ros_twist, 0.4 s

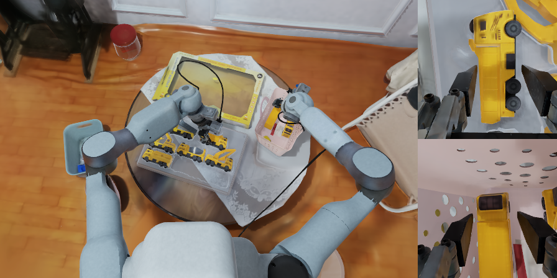R 658 -365 76, 42 -1 -91, -48 -85 -22, 48. L 525 -59 61, -14 -30 -94, -91 41 0, 47. Camera 65 -37 1254, 36 0 -93, -2 -100 0

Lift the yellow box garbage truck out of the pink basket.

right_twist: {linear: {x: 0.019, y: 0.000, z: -0.045}, angular: {x: -0.02, y: 0.01, z: -0.01}}
right_gripper: {position: 0.024}
left_twist: {linear: {x: -0.001, y: -0.002, z: 0.085}, angular: {x: -0.01, y: 0.01, z: 0.00}}
left_gripper: {position: 0.047}
